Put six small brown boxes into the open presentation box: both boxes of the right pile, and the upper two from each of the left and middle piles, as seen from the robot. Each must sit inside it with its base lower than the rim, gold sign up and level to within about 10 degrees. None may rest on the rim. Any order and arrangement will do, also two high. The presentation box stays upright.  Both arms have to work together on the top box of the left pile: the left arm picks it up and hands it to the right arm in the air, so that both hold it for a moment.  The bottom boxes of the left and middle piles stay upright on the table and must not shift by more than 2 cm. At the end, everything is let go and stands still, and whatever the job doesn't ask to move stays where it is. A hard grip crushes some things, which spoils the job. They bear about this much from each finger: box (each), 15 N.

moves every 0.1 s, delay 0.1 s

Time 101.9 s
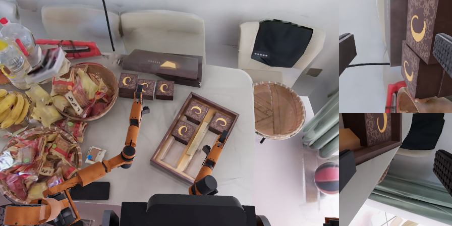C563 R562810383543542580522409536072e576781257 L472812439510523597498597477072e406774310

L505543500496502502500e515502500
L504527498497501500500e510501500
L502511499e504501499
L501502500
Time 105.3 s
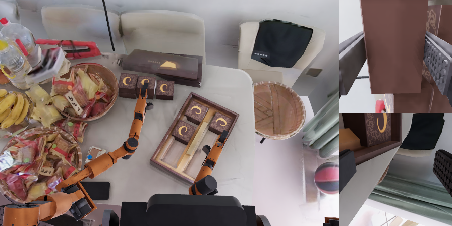C563 R562810383543542580522409536072e576781257 L476819448513528595496596473046e415771316

L501495499500500500495
L501490498500500500495
L501488497500500500495
L501489497500500500495
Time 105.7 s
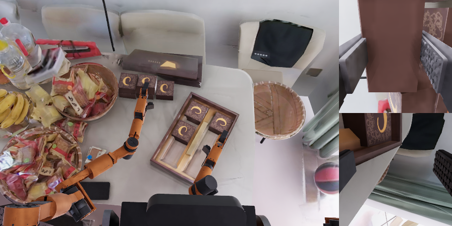C563 R562810383543542580522409536072e576781257 L477816448513528595496596473043e415772315

L500494498500500500495
L500499500500499500508
hold
hold
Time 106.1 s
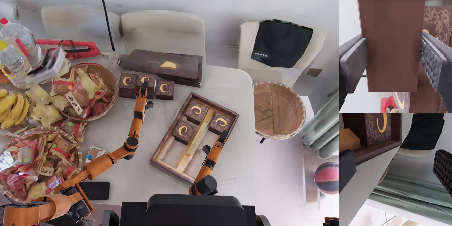C563 R562810383543542580522409536072e576781257 L476815447512528595496596472043e414772314

hold
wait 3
L507499498499501500500e500500500
L526497493498504500500e505500501
L550495485496508500500e511499502
